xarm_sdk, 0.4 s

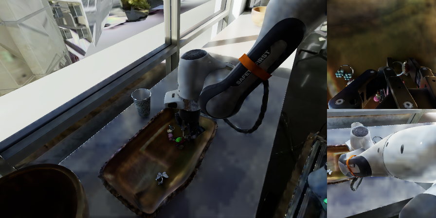R 466 184 26, 0 0 -100, -99 13 0, 29. Camera 203 568 574, 54 -53 -66, -72 -69 -4
arm.set_servo_cartesian([465.9, 183.6, 26.0, 179.9, -0.1, -97.3])
arm.set_gripper_position(280)

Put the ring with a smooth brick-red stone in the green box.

arm.set_servo_cartesian([470.1, 169.5, 77.1, 180.0, 0.0, -100.3])
arm.set_gripper_position(2)
